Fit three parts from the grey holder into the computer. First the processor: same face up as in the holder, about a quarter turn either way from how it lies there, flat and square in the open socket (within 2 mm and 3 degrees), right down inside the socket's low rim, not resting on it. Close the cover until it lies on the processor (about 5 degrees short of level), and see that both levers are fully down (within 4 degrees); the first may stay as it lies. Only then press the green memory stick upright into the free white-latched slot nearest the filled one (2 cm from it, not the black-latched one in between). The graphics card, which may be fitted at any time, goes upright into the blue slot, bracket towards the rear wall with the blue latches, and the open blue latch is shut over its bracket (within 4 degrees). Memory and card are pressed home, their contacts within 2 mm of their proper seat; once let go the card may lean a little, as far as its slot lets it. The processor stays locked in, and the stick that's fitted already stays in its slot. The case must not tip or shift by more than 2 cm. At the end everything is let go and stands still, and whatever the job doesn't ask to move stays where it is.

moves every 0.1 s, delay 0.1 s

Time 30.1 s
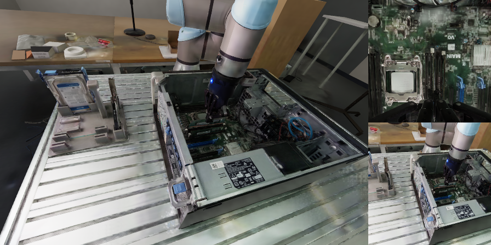C546 R533587332497600499528500404001

hold
R500504500
R500508500
R500508500
R500505500
R500502500
hold
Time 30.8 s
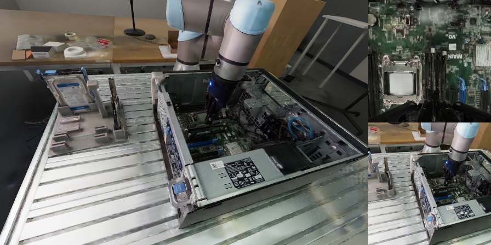C546 R533589332497600499528500404001

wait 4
R500501501
hold
hold
R500501499
hold
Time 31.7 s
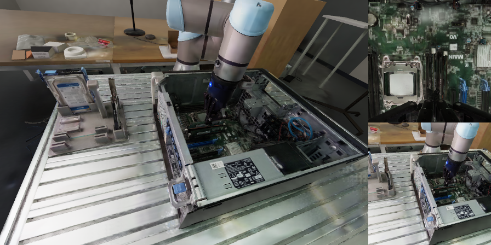C546 R533589332497600499528500404001

R500501498
R500501499
R500501500
R500501501
R500502502
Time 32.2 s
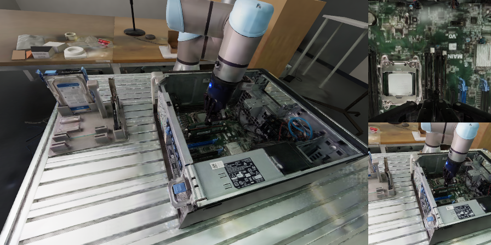C546 R533590332497600499528500404001

R500502501
hold
R501502499
R501502499
R501502499
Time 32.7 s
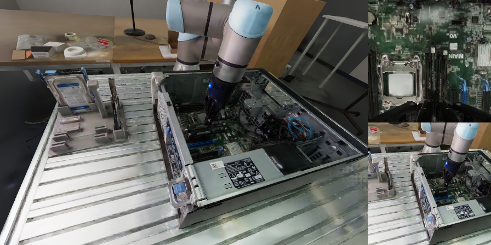C546 R532591332497600499528500404001

R501501501
R501501501
R501502502
R501502501
R501502501
R502502500
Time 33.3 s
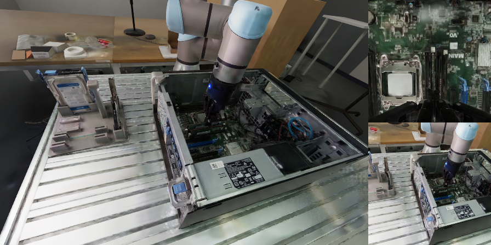C546 R532591332497600498528499404001

R502502499
R502502500
R502502501
R502502501
R502502501
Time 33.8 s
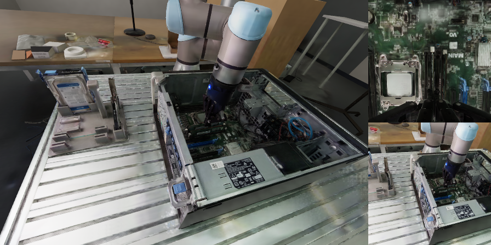C546 R532591332497600498528499404001

R502501502
R502501502
R502501502
R502501501
R502501501
R502501501
R502501501
R502501501
R502501501
R502501501
R502501501
R502501501
R502501501
R501500501500500500498
R501499501500500501498
R500498501
R500497500500500502498
R500498500
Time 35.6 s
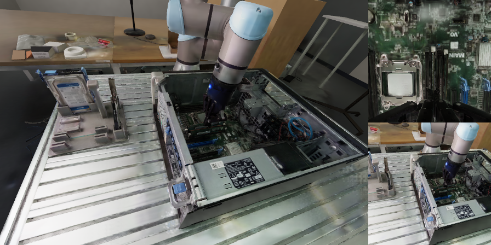C546 R532591332495600498528500404001

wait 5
R500500499
hold
R500501499
hold
R500501500
R499501501
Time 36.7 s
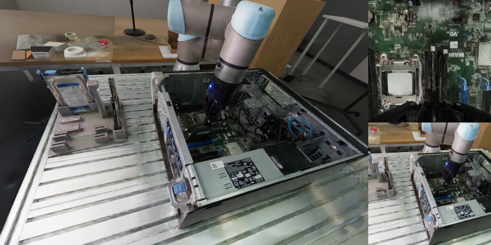C546 R532591332494600498528500404001

R500501501
R500501500
R500501499
hold
R500501500
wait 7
R500501500
R500501499
R500502500
R500501500499500501498
hold
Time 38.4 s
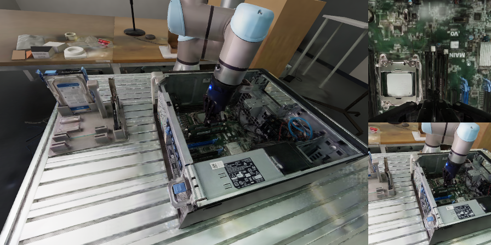C546 R532592332494600498528500404001

R500501501
hold
R500501500
R501501499500500501498
hold
R500501500
R500501500500500501498
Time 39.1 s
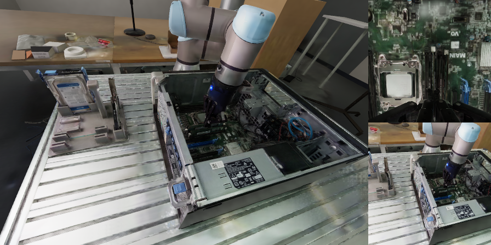C546 R532592332493600498528500404001

hold
hold
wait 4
R500501500
R500503500
R500502500
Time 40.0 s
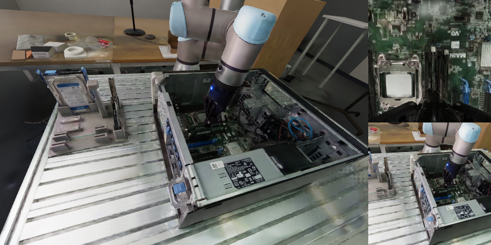C546 R532593332492600498528500404001

hold
hold
hold
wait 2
R500501501500500500514
R500501501500500500505
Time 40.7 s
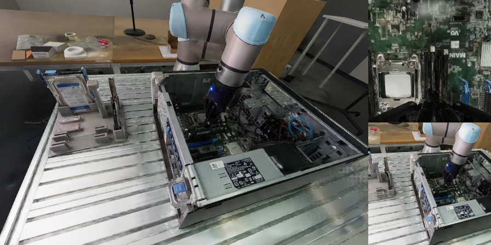C546 R532593331492600497528500404001

R500501501500500500505
R500500500500500500494
hold
hold
hold
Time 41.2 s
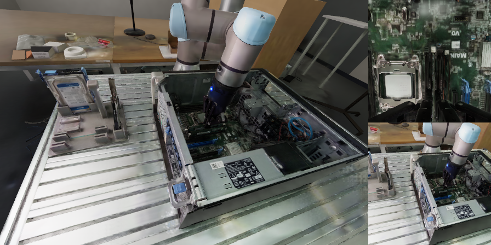C546 R532593332492600498528500404006

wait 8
R500491500
R500481500
R500474500
R500475499
R500485499
R500493499
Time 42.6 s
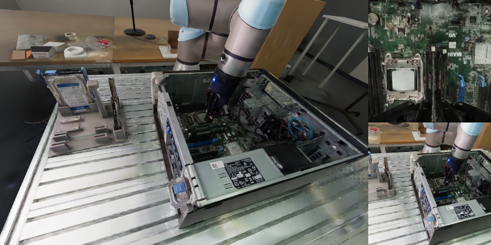C546 R532585332492600498528500404006

hold
hold
R500486500500500500533
R500473500500500500533
R500451499500500500533
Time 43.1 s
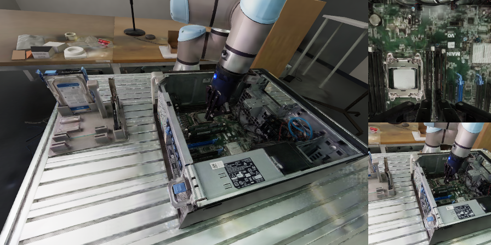C546 R532582332492600498528500404013

R500441500499500500520
R492430500499500500508
R485430501
R468447502502485500500
R459466503503470499500
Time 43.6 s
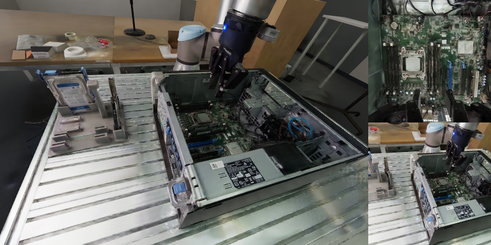C546 R529555332492600497530500405040

R443487505505459499500
R437492504504459498500
R431498506504459499500
R432498505504459498500
R431498506504459499500
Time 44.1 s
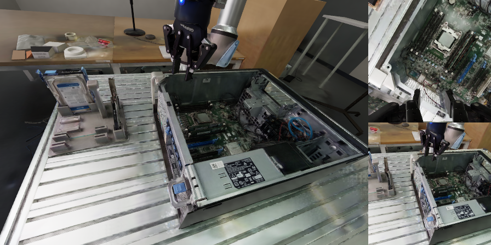C546 R503549334495600500579504438040

R431498505505459498500
R431499506504460499500
R431499505505460499500
R436504506504460499500
R440508505505459499500
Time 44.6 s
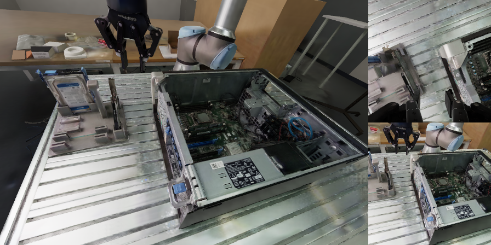C546 R472548337496600504600505498040

R454523504503470499500
R463534502502481499500
R481548502501494499500
R489552501
R498547501
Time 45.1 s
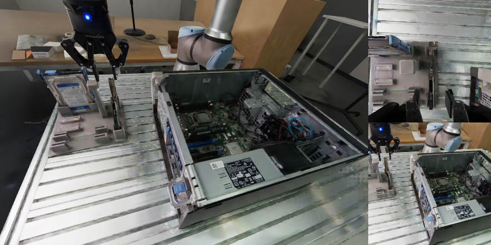C546 R454561338495600506594503533040

R498538500
R500520501
R500509500
hold
hold
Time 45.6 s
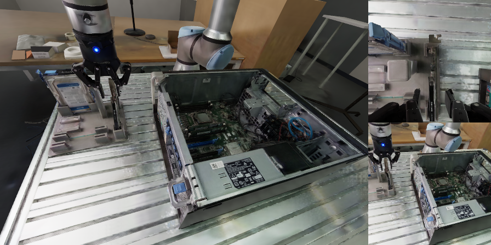C546 R454573338495600506594502533040

R500509501
R501519501500499500500
R501525502
R501523501
R500519501
R500517500
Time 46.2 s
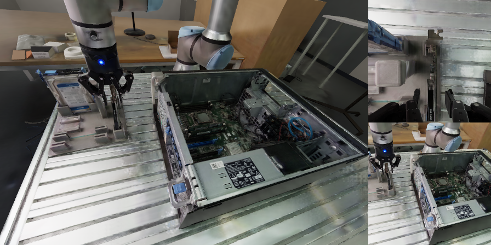C546 R454581338495600506594503534040

R500516500
R500516500
R500510501
R500504501
hold
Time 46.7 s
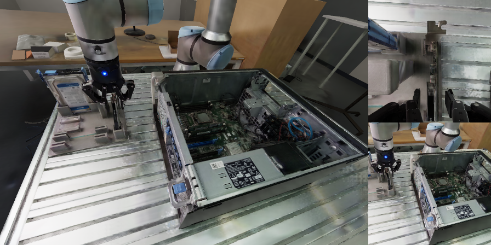C546 R454587338495600506594503534040

hold
R500500500500499500460
R500500500500499500460
R500500500500500500461
R500500500500500500476
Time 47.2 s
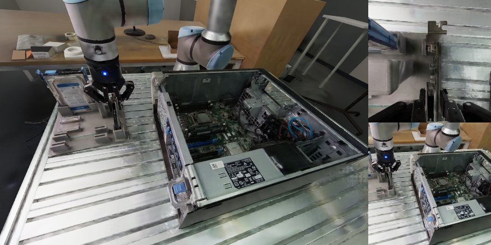C546 R454587338495600506594502535020

R500500500500500500484
R500500500500500500484
R500500500500500500484
hold
hold
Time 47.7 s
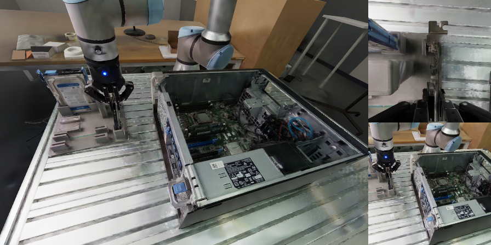C546 R454587338495600506594502535016

hold
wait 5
R500491500
R500481500
R499473499
R499473499
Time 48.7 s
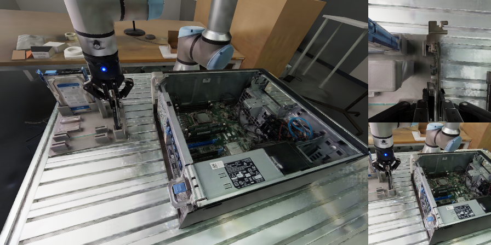C546 R454583339495600506594502535016

R499469499
R499464500
R499449499
R499438499
R501426499
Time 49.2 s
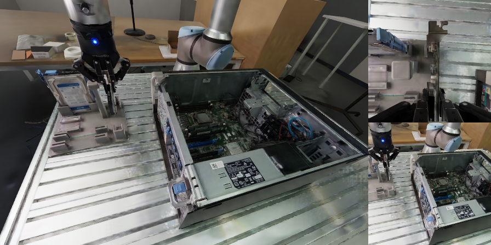C546 R454563338495600506594502535016

R503423499
R519434494500491500490
R534447488500481499490
R557472482501468498490
R567486479501462498490
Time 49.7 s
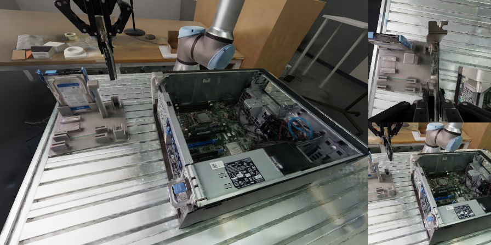C546 R462538336495600506588501548016

R576498477501458498490
R576499477501458498490
R577499476501458498490
R577499476501458498490
R576499476501458497490
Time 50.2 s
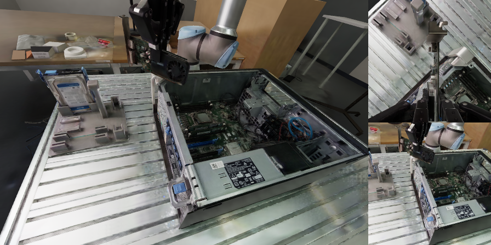C546 R495535326495600504541498591016

R576499477502458497490
R569507479502458498490
R562514481501459498490
R543534486501474499490
R531550491501488499490
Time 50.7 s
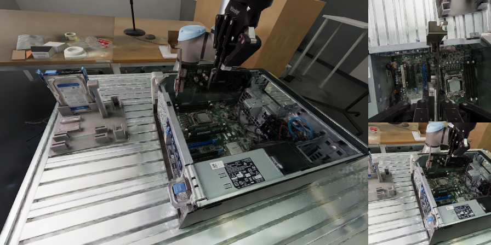C546 R526538316496600503478496597016

R514564496
R506565498
R500561500
R500557500
R500543500
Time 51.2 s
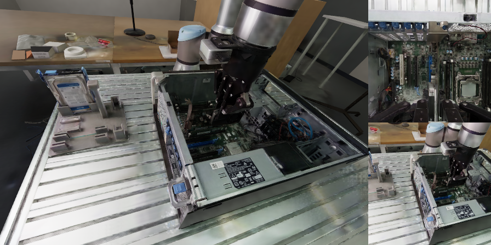C546 R532567315496600504472495596016

R501533500
R500523500
R500522500
R500514500
R501507500
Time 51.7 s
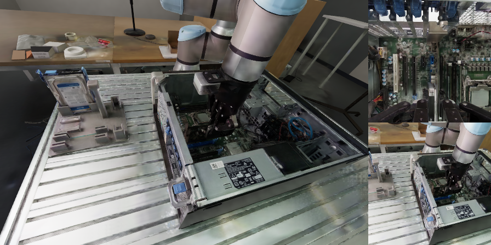C546 R532578315496600504472495596016

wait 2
R496503498
R491506497
R487508496
R487508496
R491507497
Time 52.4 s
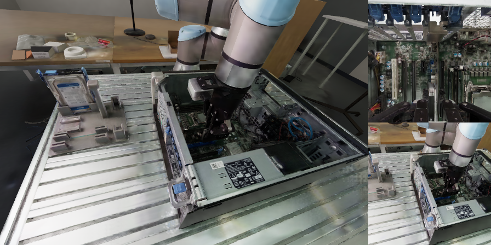C546 R528581313496600504472495596016

R495506499
R499504500
hold
hold
hold
